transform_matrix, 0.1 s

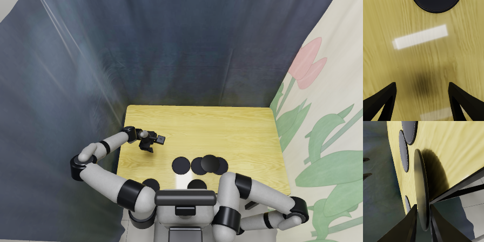R 126 -98 26, 70 61 -37, -29 -23 -93, 15. L 376 183 126, -9 -28 -95, -97 24 2, 60. Camera -124 1 1249, 51 1 -86, 0 -100 -1
right matrix: 0.650 -0.288 0.704 0.126 -0.760 -0.226 0.609 -0.098 -0.016 -0.931 -0.366 0.026; gripper: 0.015
left matrix: -0.225 -0.970 -0.089 0.376 -0.928 0.241 -0.284 0.183 0.297 0.019 -0.955 0.126; gripper: 0.060

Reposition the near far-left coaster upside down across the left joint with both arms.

right matrix: 0.655 -0.285 0.700 0.129 -0.755 -0.235 0.612 -0.098 -0.010 -0.929 -0.369 0.039; gripper: 0.000
left matrix: -0.225 -0.970 -0.089 0.376 -0.928 0.241 -0.285 0.183 0.298 0.018 -0.955 0.126
